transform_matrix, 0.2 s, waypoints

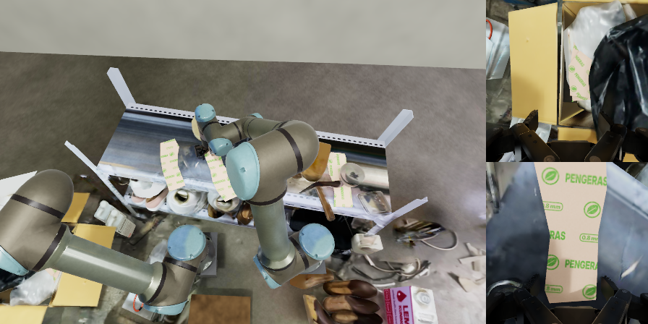R 440 162 544, 0 0 -100, -37 93 0, 88. L 92 900 448, 0 -1 -100, 1 100 -1, 87. Camera -174 44 1605, 48 -2 -88, -1 -100 2
right matrix: -0.928 -0.372 -0.001 0.440 -0.372 0.928 0.001 0.162 0.000 0.001 -1.000 0.544; gripper: 0.088
left matrix: -1.000 0.006 -0.004 0.092 0.006 1.000 -0.008 0.900 0.004 -0.008 -1.000 0.448; gripper: 0.087

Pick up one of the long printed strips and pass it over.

right matrix: -0.929 -0.370 0.000 0.441 -0.370 0.929 0.000 0.162 0.000 0.000 -1.000 0.543
left matrix: -1.000 0.007 -0.004 0.094 0.007 1.000 -0.006 0.900 0.004 -0.006 -1.000 0.450; gripper: 0.088
